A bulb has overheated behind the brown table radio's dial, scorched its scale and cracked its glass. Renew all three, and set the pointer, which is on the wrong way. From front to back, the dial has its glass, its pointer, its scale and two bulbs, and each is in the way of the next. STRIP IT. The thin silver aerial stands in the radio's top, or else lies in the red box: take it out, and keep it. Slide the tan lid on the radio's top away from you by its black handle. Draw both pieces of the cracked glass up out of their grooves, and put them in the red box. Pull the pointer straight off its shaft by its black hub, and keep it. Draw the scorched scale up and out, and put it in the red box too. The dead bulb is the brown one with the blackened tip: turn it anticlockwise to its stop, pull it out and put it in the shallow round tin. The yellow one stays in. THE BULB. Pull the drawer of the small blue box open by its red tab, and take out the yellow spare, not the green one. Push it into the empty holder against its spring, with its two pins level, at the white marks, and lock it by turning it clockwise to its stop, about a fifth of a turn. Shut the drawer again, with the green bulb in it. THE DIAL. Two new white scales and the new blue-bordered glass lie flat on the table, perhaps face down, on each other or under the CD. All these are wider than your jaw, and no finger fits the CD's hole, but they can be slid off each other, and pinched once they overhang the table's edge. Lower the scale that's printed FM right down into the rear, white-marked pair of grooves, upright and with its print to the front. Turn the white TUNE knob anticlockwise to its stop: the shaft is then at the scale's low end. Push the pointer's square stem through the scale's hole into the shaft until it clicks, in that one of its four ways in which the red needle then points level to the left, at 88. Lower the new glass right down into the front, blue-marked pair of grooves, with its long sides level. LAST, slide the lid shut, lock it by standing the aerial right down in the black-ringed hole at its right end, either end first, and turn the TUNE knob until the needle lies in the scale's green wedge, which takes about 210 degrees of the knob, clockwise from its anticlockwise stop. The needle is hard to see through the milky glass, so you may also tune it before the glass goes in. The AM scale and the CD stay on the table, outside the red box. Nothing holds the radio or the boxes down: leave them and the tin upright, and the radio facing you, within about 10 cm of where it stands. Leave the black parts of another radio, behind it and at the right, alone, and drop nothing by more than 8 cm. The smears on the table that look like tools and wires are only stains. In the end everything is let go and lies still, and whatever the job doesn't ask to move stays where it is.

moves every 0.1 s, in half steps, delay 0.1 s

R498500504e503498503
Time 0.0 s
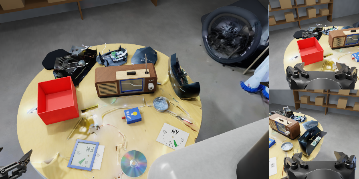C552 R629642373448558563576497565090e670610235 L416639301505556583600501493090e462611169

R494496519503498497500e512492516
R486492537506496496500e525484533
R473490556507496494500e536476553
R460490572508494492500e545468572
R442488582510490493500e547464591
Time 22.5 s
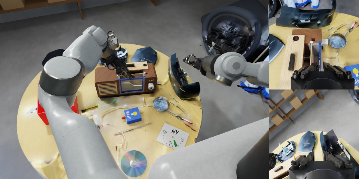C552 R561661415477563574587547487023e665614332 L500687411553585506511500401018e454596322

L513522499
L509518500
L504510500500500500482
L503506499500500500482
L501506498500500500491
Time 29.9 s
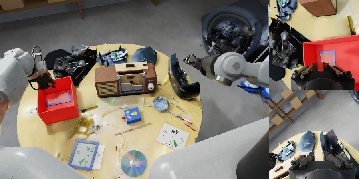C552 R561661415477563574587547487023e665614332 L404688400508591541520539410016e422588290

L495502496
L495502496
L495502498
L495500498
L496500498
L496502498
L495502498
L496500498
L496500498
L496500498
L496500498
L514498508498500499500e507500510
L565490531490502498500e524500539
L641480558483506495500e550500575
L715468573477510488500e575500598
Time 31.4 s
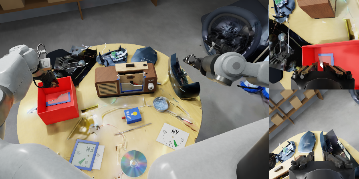C552 R561661415477563574587547487023e665614332 L417687405510593534519532407016e428588297

L757464556472512485500e593502606
L771460534468512484500e601504599
L762460506469512482500e601506584
L716464490474508484500e585504561
L633476486483506488500e553502534
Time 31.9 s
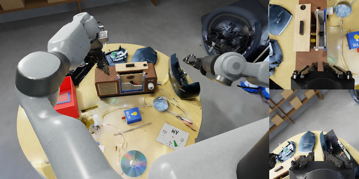C552 R561661415477563574587547487023e665614332 L481677410525597506512503401016e447588318

L553492495493502495500e520502513
L504502500
hold
hold
hold
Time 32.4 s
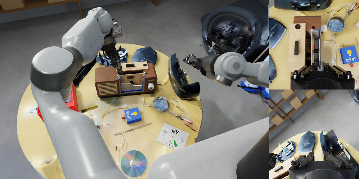C552 R561661415477563574587547487023e665614332 L487676409527596503511500401016e454591322

L512552503e514530508
L539644506e541580520
L552672497e554596522
L530602487e530556511
L500520500
L492494508
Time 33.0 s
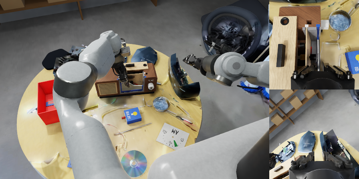C552 R561661415477563574587547487023e665614332 L494700409527596502511499401016e460602325

L498496504
L498498504
hold
hold
hold
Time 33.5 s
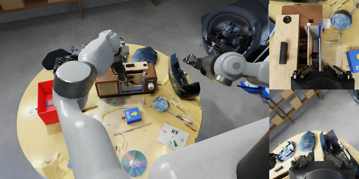C552 R561661415477563574587547487023e665614332 L494700410527596503512499401016e460602325

hold
L502498501500500500484
L500498500500500500484
L500498500500500500492
hold
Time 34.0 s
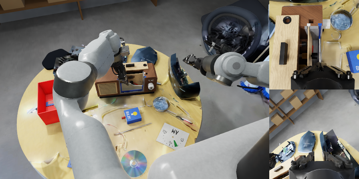C552 R561661415477563574587547487023e665614332 L494700410527596503512500401004e460602325

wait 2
L500492500
L500488500
L500462500
L500440500
L499426502
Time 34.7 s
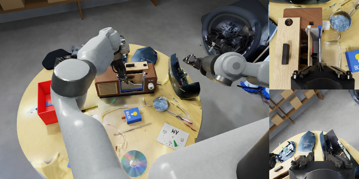C552 R561661415477563574587547487023e665614332 L494693410526596503512499401004e459598324

L500428500
L502430501
L502428501
L500428500
L499428502
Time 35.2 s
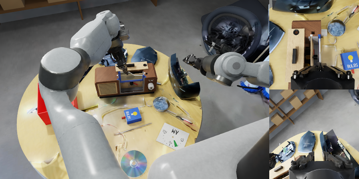C552 R561661415477563574587547487023e665614332 L494676410526596502511499401004e456589323

L501456503
L502484501e501482498
Le500490500
hold
hold
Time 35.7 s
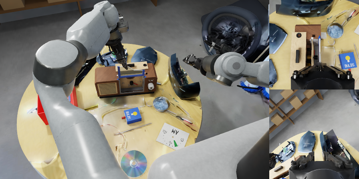C552 R561661415477563574587547487023e665614332 L494670410527596503512499401004e453583321

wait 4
L466496507505498502498e482490490
L387482518519494511498e445462461
L300464517533488519498e403436422
L266454495537486521498e387426394
L303462470531488514498e403436392
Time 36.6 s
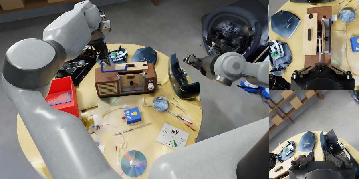C552 R561661415477563574587547487023e665614332 L460663414516596525517522404004e443576312

L382482466517492505498e440460423
L455498478e477486468
L496502494
hold
hold
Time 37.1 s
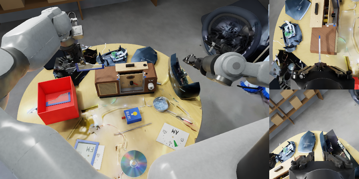C552 R561661415477563574587547487023e665614332 L445661409512594533520530407004e431569299

hold
L487504501504500502498e494500493
L450516504511498505498e486504483
L403532501518494510498e472508468
L366546491523490512498e464512453
L354552479525490513498e459514445
L353554466525492513498e459516440
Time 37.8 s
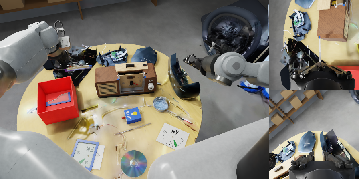C552 R561661415477563574587547487023e665614332 L421668411503586550521548415004e426571291

L368550457524492510498e463518440
L391546450521494507498e470516445
L422538455515496505498e477512457
L454528466507496503498e486508472
L484512486e494504489
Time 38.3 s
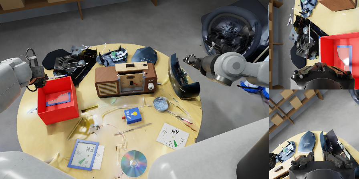C552 R561661415477563574587547487023e665614332 L396677402495576565522564426004e419574280

L498506495
L499504497
L497504497
L497504497
L497504497
L497504497
L497504497
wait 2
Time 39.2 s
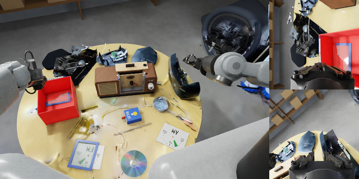C552 R561661415477563574587547487023e665614332 L396677401495576565522564426004e418576280

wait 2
L498536504e501518513
L496614505e509562543
L502680496e516598562
L504660486e518590549
L500574491e510544522
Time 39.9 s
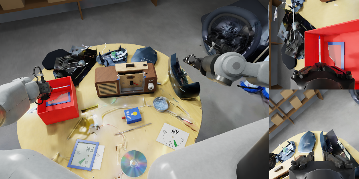C552 R561661415477563574587547487023e665614332 L397705400495577564521563426004e420586286

L496508505
L500492511
L503494508
L504494506
L502496505
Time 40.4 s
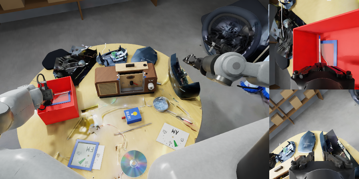C552 R561661415477563574587547487023e665614332 L396706400495576564522564426004e421591288

L502496505
L502496505
L502496505
L502496505
L502496505
L504496506
L503498503
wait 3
L502498501500500500526
L502498501500500500526
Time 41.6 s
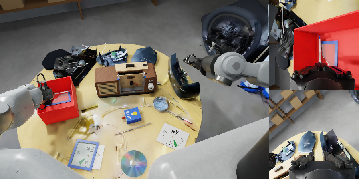C552 R561661415477563574587547487023e665614332 L396706401495576564522564426008e421591289

L500498500500500500520
L500500500500500500505
hold
hold
hold
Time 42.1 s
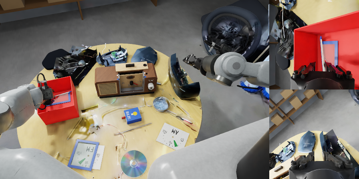C552 R561661415477563574587547487023e665614332 L396706401495576564522564426028e420589287

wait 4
L496494494e496496494
L490482478498502505500e488480477
L481464454495502511500e480462456
L482448435494504513500e474446434
L496438424494506513500e471442417
L511430420496506514500e473446403
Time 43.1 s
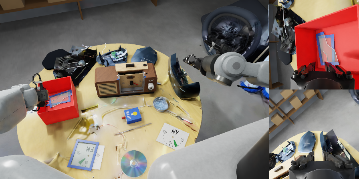C552 R561661415477563574587547487023e665614332 L392696389489578562514563424028e416582276

L530428426501508513500e478456396
L548428436503508512500e482468396
L558432447507508510500e488480403
L563436462510510507500e493490416
L554452471508508506500e496498435
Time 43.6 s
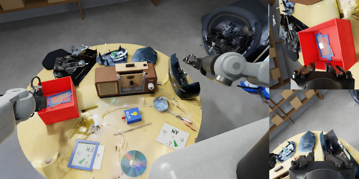C552 R561661415477563574587547487023e665614332 L401677375484573566501567426028e412574254

L538472484505504502500e497502462
L518490493e500502485
L502500495
L497502497
hold
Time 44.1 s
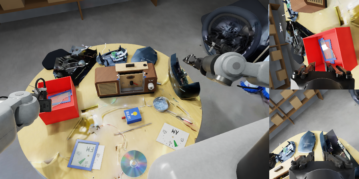C552 R561661415477563574587547487023e665614332 L406674373484571569499569428028e412574245

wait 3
L495502491e501502494
L481504474498498504500e498508475
L467508451498496505500e498520449
L458516431497496507500e499534428
L461524420497496507500e504550412
L474534414499496506500e510566404
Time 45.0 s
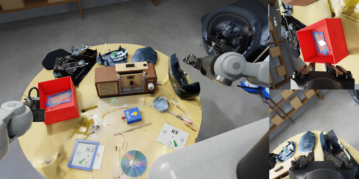C552 R561661415477563574587547487023e665614332 L396676359478571566497568426028e412582232

L496544420500496504500e517586401
L523552432501498503500e525604408
L548548456504502500500e535620419
L577546484507506499500e544632439
L599534513512508499500e550638461
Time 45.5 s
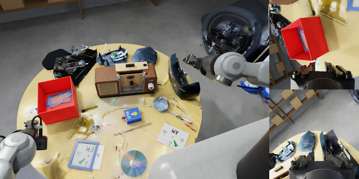C552 R561661415477563574587547487023e665614332 L402689344475569568494569427028e420608213

L617520538514510498500e554636482
L624502557516510498500e556630503
L623482567521510498500e556618518
L614468568521510498500e552600525
L596464560515510500500e544578530
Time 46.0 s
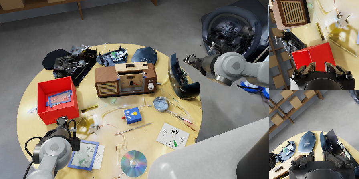C552 R561661415477563574587547487023e665614332 L430689357481559579488578439028e432637211

L573464547513508499500e531556529
L545474531509504500500e519532517
L519492513e508514508
L505498504
hold
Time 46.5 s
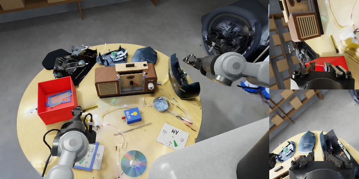C552 R561661415477563574587547487023e665614332 L441684364484554583486582444028e439649216

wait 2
L502508505503498499500e507510503
L509530524506494501500e528536517
L530558546511488500500e554566537
L566572568517488501500e577586558
L611566586520494504500e592590573
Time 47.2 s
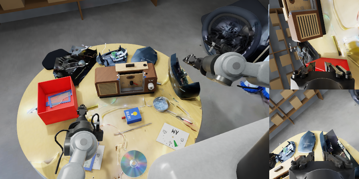C552 R561661415477563574587547487023e665614332 L446692373476545586488587451028e448658223

L650542596523502508500e599582587
L668512596525508509500e595564588
L653490578520508509500e576544575
L603488550513506506500e548524550
L543494521505504502500e517508521
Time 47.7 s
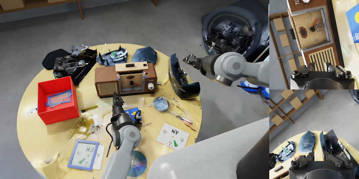C552 R561661415477563574587547487023e665614332 L482693394478526594480593470028e467673239

L503502503
hold
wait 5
L498506505502498505500e507502503
L500516520509498519500e524508515
L522528534517500536500e544514530
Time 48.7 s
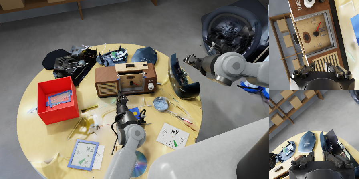C552 R561661415477563574587547487023e665614332 L481693396475520595473593473028e471675243

L551540538518506547500e555516539
L581544534518512549500e558514543
L592538525516516544500e551510538
L573530513508514527500e533506523
L529520504502506510500e513502510
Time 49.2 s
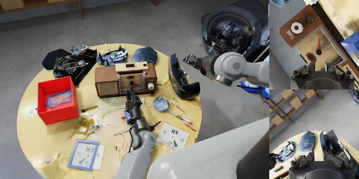C552 R561661415477563574587547487023e665614332 L499700403482495598438578492028e482677251

L506504501
hold
hold
hold
hold
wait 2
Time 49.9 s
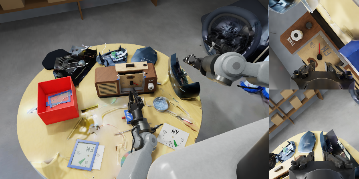C552 R561661415477563574587547487023e665614332 L499700403482494598437578493028e483678252

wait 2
L500502511
L497500521499498502500
L496498529
L496500529e523502517
L496502529e524502515
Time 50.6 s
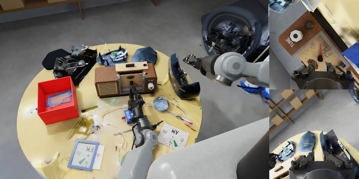C552 R561661415477563574587547487023e665614332 L500700408482494598437577493028e485677256

L491502525
L491502525
L493500525
L496502520
L495502515
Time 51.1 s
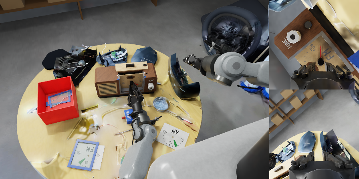C552 R561661415477563574587547487023e665614332 L499700414481494598437577493028e488677260

L496502509500502500472
L498500505500502500472
L497500501499500502483
L497500501499500502484
L495500502500500500484
